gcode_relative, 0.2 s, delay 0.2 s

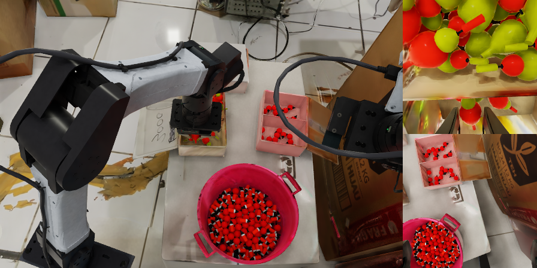R 271 -175 298, 42 0 -91, -2 -100 -1, 98. L 323 95 42, 0 0 -100, 26 -97 0, 21. Camera 4 0 713, 43 11 -90, 32 -95 4

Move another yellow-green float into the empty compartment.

T2 G91 G1 X7.2 Y-2.5 Z24.9 A-0.6 B-0.5 C-7.5 S26.0
